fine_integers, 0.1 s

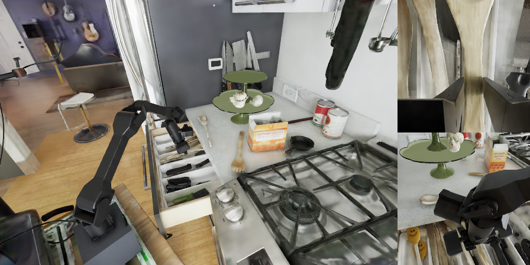R 464 204 -81, 22 -17 -96, -38 -92 8, 16. Camera 46 -485 544, 51 67 -54, 76 -65 -9
46394,20363,-8056,29358,-5624,3806,1594

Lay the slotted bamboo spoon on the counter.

46340,20364,-7025,29572,-5600,3053,0
